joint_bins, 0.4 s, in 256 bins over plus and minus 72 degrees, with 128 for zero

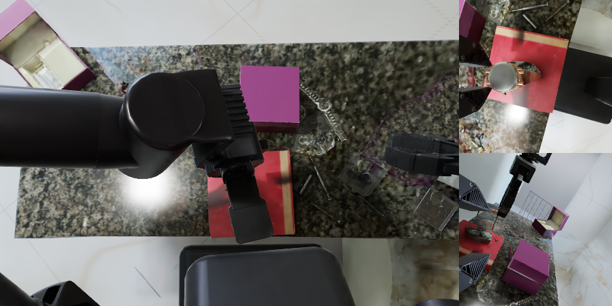R joints 33 -62 -53 -123 -119 74 22, 289 -212 192, 22 92 -33, 46 -39 -79, 57. L joints 41 150 62 -134 34 11 -65, 271 33 139, -1 0 -100, -25 97 0, 27. Camera 152 8 886, 19 4 -98, 0 -100 -4

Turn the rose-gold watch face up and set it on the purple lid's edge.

134 112 160 122 102 94 123 101 135 127 132 147 114 92 115 39
